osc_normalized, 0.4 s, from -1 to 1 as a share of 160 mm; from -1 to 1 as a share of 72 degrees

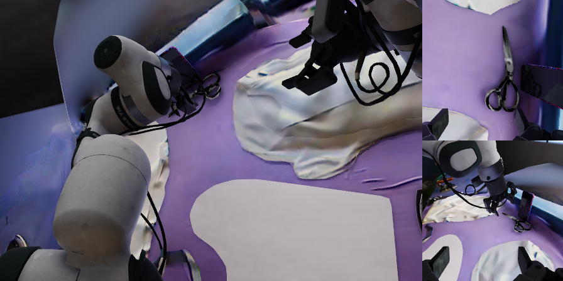R 623 -95 312, 10 89 -44, 97 -18 -13, 89. L 724 235 136, 22 10 -97, 89 38 24, 89. Camera 262 -246 893, 34 45 -83, 1 -88 -47

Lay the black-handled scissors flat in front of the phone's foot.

done
